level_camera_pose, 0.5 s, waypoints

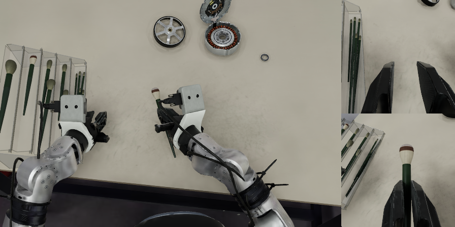R -33 753 374, -52 39 76, 84 39 37, 10. L -174 746 365, 23 55 81, 97 -19 -14, 25. Camera 849, -2 90 44, 100 2 0
R492688343448539576584539537010 L456686341523555581597481486025

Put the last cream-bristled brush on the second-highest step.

R494670347432495573551568552000 L471673340563513577567440456026
